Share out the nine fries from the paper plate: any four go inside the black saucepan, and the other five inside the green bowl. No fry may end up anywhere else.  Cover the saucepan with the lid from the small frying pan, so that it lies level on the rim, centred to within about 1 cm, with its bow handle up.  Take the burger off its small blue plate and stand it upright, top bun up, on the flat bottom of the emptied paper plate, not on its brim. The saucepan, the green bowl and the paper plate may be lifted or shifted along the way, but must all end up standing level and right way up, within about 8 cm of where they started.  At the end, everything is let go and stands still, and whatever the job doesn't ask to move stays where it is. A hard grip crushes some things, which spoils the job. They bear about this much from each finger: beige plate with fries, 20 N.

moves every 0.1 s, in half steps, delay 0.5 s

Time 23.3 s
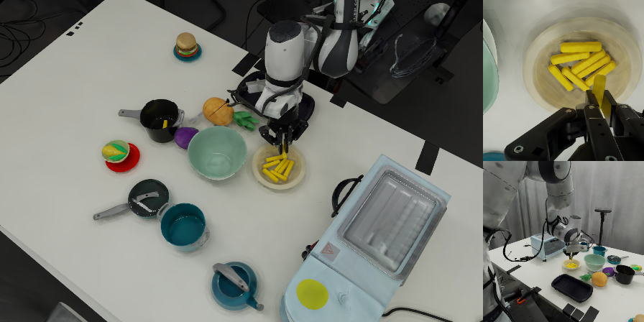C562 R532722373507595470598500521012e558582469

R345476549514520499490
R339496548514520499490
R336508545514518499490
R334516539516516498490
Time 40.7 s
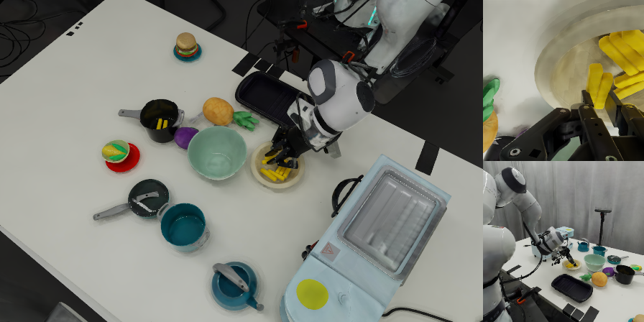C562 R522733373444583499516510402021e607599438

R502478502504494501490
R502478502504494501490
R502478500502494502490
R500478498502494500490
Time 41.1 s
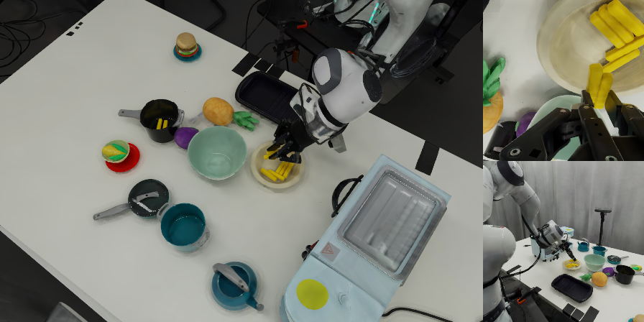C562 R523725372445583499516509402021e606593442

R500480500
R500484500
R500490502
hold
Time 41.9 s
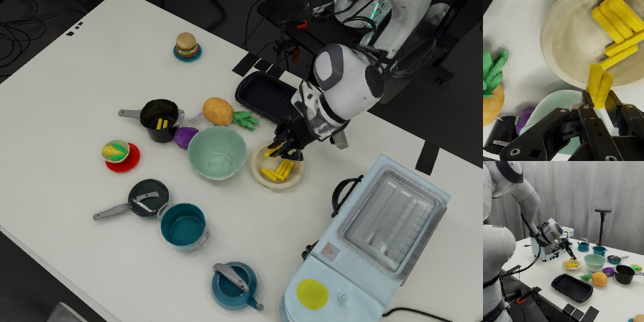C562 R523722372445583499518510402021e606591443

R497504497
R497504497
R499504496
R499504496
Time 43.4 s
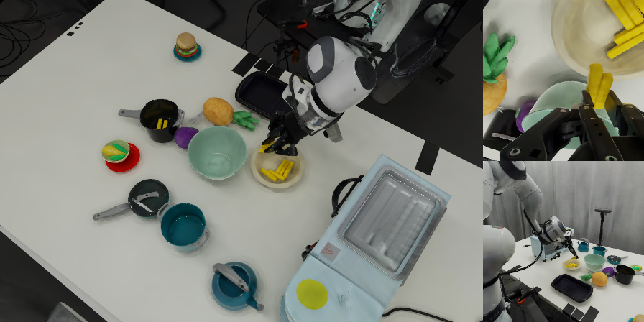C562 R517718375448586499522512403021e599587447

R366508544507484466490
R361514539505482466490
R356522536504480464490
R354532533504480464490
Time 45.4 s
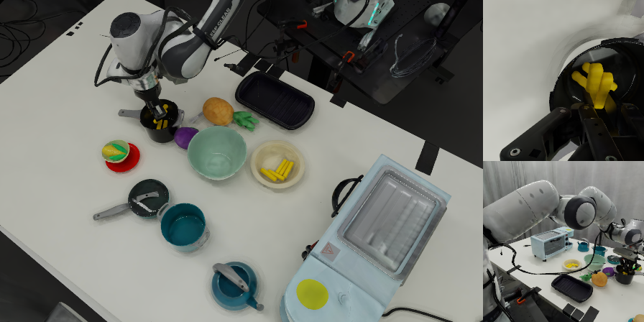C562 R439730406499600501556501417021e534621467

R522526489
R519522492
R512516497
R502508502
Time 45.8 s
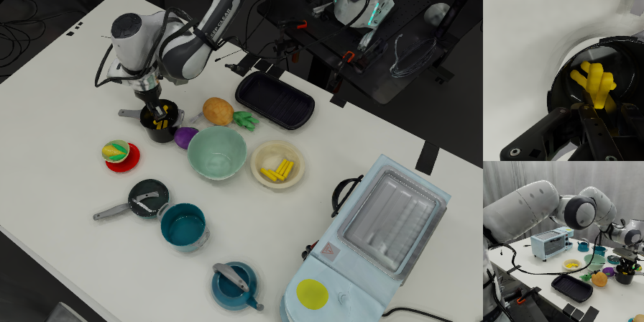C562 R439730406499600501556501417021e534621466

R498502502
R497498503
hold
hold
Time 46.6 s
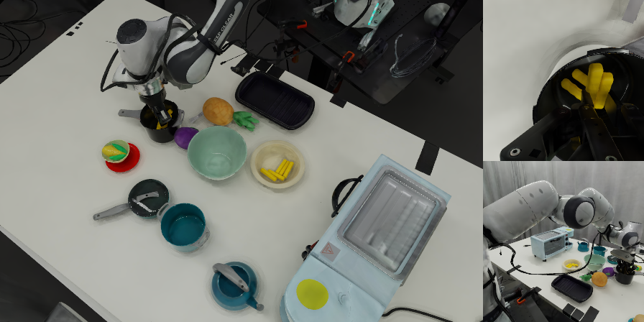C562 R442734405500600500555500417021e535621465

R500498498500500500508
hold
hold
hold
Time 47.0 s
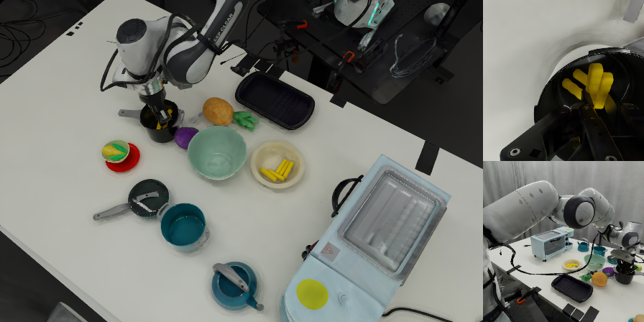C562 R442734405500600500555500417021e535621465

hold
hold
hold
hold
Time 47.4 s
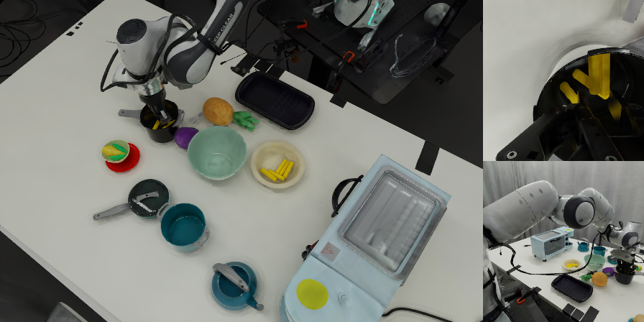C562 R442734405500600500555500417028e535621465

hold
R507468505
R512436508
R520394506
R532364507
R586386489503492493527
R633418472502484491527
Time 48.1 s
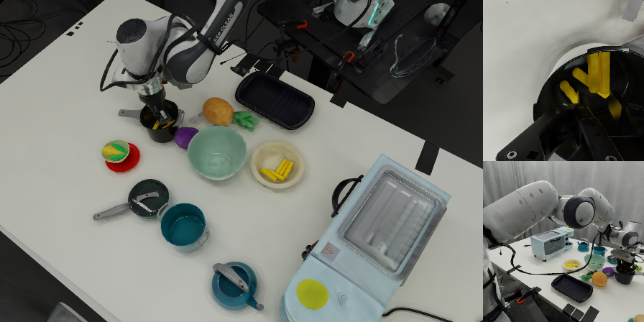C562 R442733405500600500555500417028e535620465

R673464457502478489524
R692492453500474492516
R690504454499474494507
R685504459499474496500
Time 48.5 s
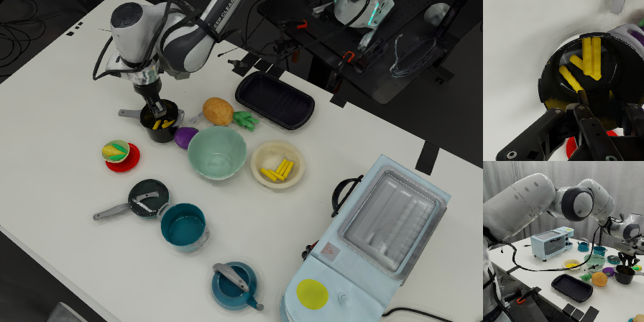C562 R441720403498600498556500417030e537613466

R680500462499476496500
R676496463498476498500
R673494459498478498500
R671492460496480499500
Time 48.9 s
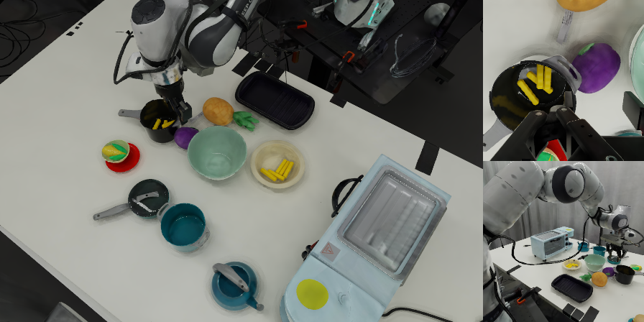C562 R462712393502600498564497423056e545599465

R669496456496482501500
R666500455496484501500
R653518460498486500500
R639536463498486500500
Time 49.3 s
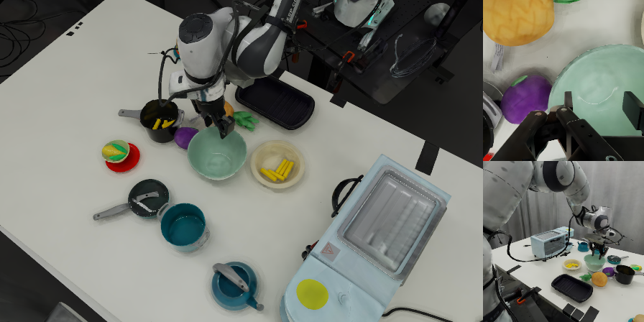C562 R492714381506600497574493433056e555590463

R603546475498488500500
R570548484498492500500
R537542490
R519538492498498502500
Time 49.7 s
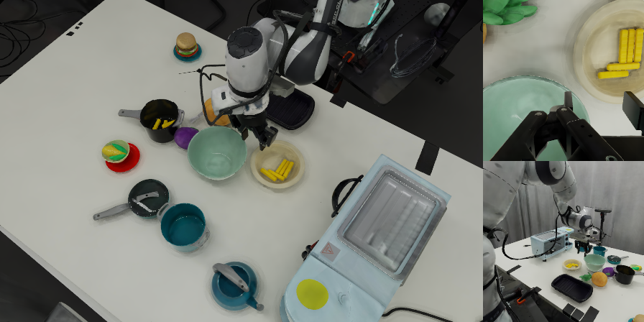C562 R514715373508600495580491441056e562586461

R507526494
R503516495
R501508496
R501506496
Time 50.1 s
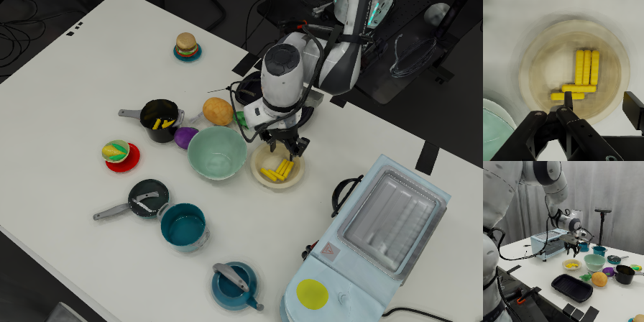C562 R532721368510599495585489448056e566586458

R501506496
R501506496
R502506498
hold
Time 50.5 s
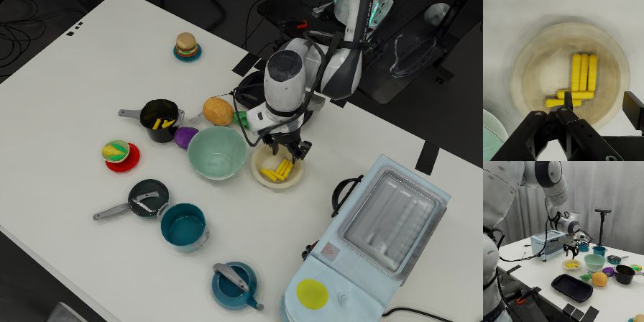C562 R533724368511599495585488448056e566587457

hold
hold
hold
hold
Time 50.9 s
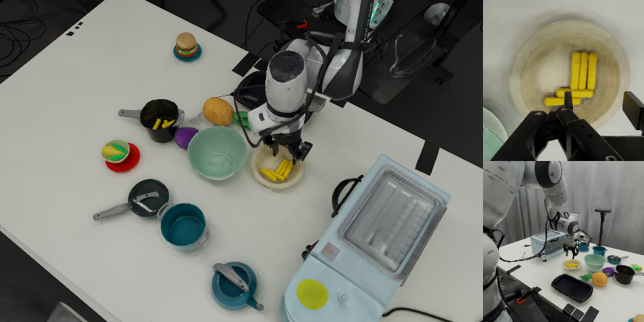C562 R533724368509599495585489449056e566587457

hold
hold
hold
R497528495500502500491
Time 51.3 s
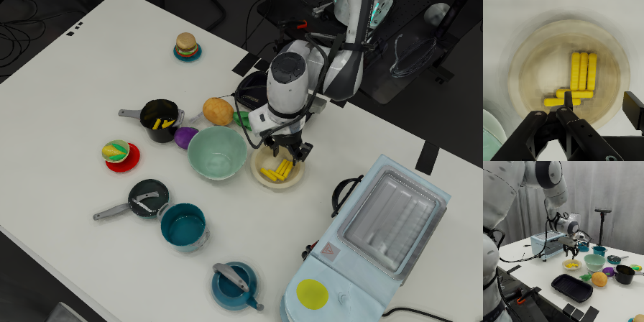C562 R533725368509599495585490448056e566588456

R495558487500504500491
R495582487500504500493
R495596487
R493586485
R491570486
R492546492
R494530499
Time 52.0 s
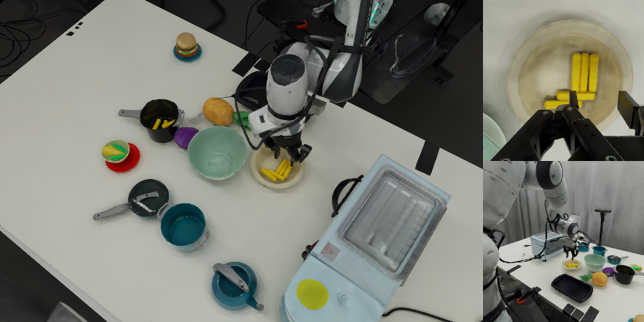C562 R534729368509599494584489447046e564590455

R494514499
R493506497
R493502497
R493502497
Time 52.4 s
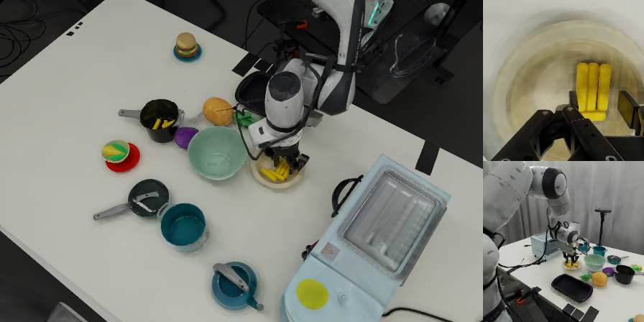C562 R534740368510599494584488446046e562596452

R493502497
R493502497
R493502497
R497502497
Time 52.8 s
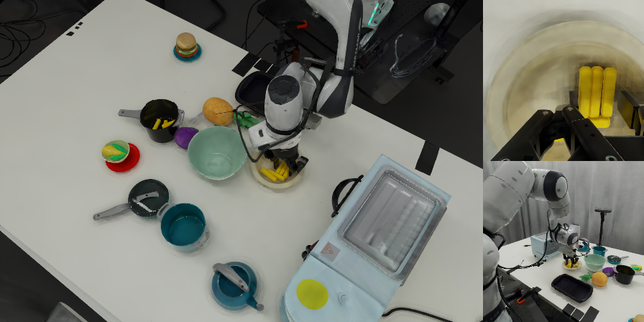C562 R534743368510599494583488446046e561598451

hold
hold
hold
hold
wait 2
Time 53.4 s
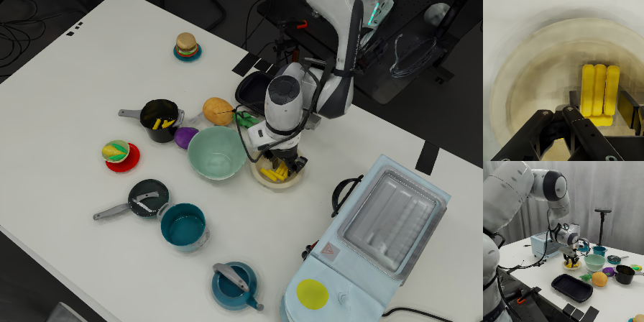C562 R533743368509599494584490446046e562598450

hold
hold
R500498502500500500460
R500498502500500500460
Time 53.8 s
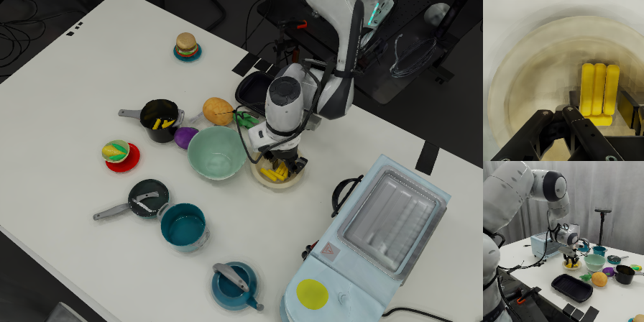C562 R533743367508599494584490447046e562599450

R500500502500500500460
R500500502500500500465
R502500502500500500468
R502500502500500500468
R502500502500500500468
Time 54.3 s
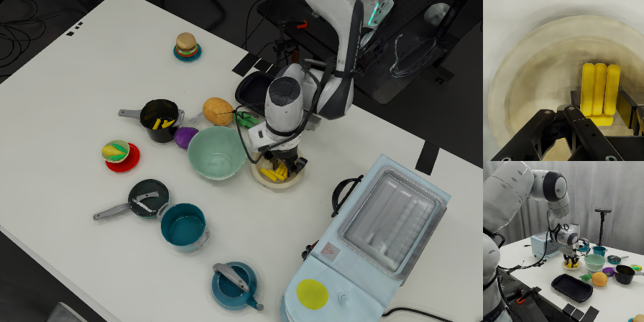C562 R533743367508599494584490447034e562599450

R502500502
R502500502
R502500502
R502500502
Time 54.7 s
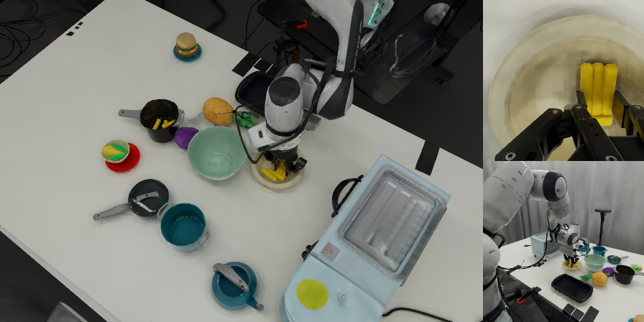C562 R533743367508599494584490447032e562598450

R502500502
R502500502
R502500502
R502500502
R501474506
R500450510
R490406510
R480366513
R463340516502486500490
R451332521502472502490
R413366525501452504490
R379404529501440506490
R346448526502430508490
R328478518504422507490
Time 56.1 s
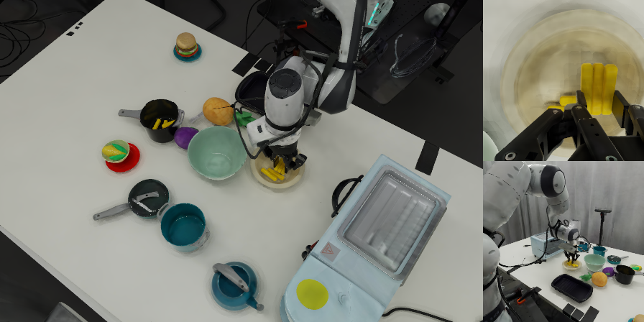C562 R530731366507600494584491447032e564592454

R327504506504412507490
R332524492504404507490
R369562484503426503490
R403592480502452500490
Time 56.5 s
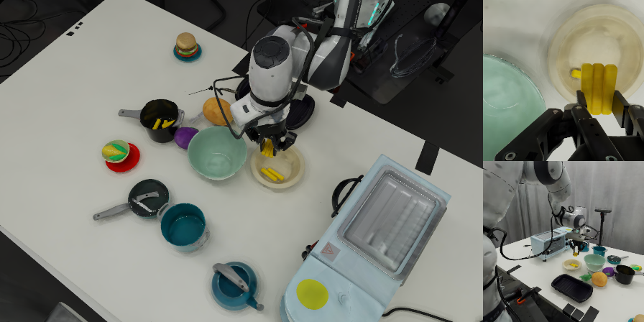C562 R518714369505600496594494465032e563586460

R444616478502474498490
R469626478500484498490
R479608480498490500490
R479588480496492501490
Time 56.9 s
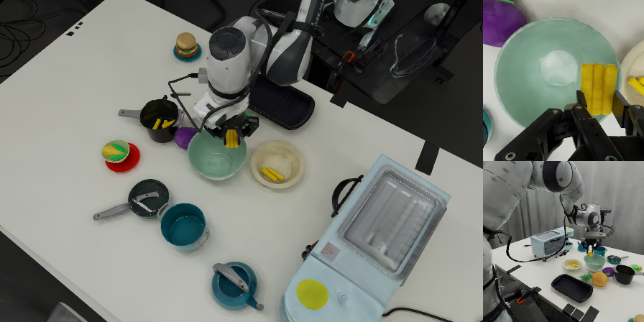C562 R491713374499600500599501510032e554594461

R479558480497492503490
R478538482497492503490
R483518489497494503490
R493506497497494503490
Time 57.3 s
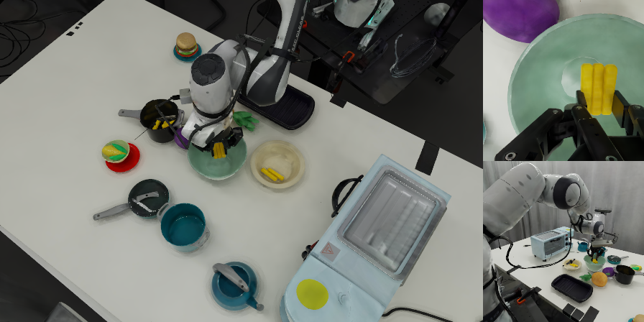C562 R487731373501600502598499518032e548606457

R492500500497494503490
R492500500498494502490
R492498502498494502490
R492498502498494502490
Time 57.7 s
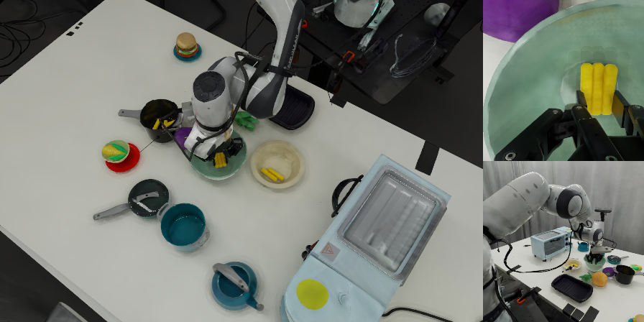C562 R487739373502600501598498519032e546612455

R492498502498494502490
R492498502498494502490
R492498502
R495498503
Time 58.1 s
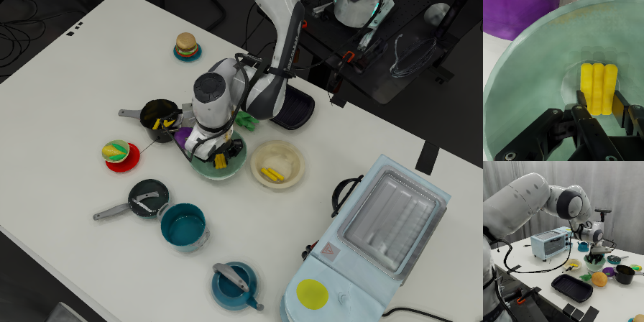C562 R487739372501600501598499519032e546613455

R497500503
hold
hold
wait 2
R500498502500500500514
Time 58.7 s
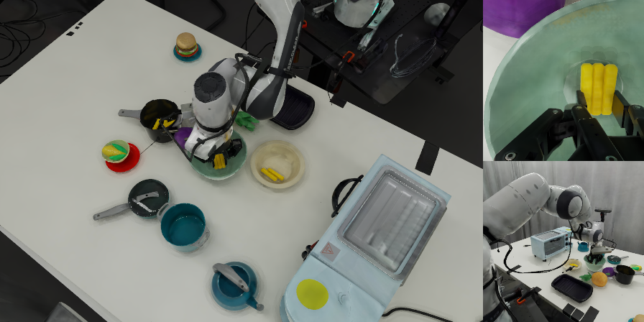C562 R486739372500600500598500522032e546613455

R500498500500500500508
R500498500500500500508
hold
hold
hold
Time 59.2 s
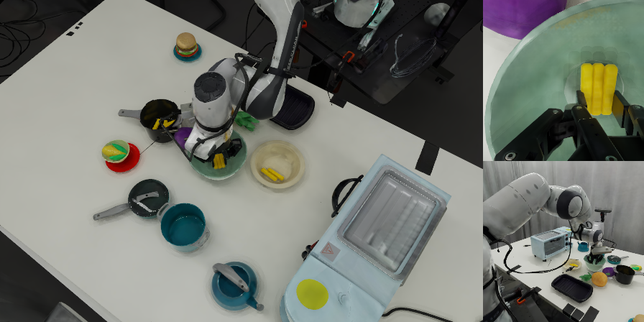C562 R486740372500600500598500522032e546613455

hold
hold
hold
hold
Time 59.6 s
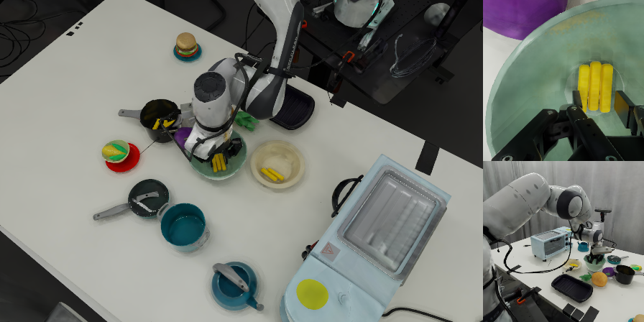C562 R486740372500600500598500522040e546613455

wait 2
R505468503
R508438507
R510396510
R514364515
R532362513501492496500
R549372510499482494500
R588418499492454492505
R619460492486432491505
